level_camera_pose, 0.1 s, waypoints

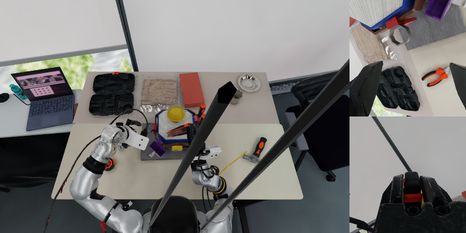R 62 639 315, -21 -36 91, 75 53 39, 19. L -152 727 333, 27 87 42, -39 49 -78, 68. Camera 981, 0 87 49, 100 0 0
R515660329479464591575553539019 L462682333527587542461549422068

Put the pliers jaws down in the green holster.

R523658332481482596587543525000 L453692336517590540446542427069
